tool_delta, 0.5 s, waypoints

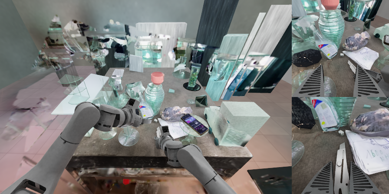R 91 705 491, -7 71 70, 99 0 10, 52. L -25 532 508, 35 69 63, 88 -1 -48, 97. Base. Camera 725, 0 59 81, 100 1 0

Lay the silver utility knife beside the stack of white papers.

R501499500500500500502 L505511664495489506501 B500500500
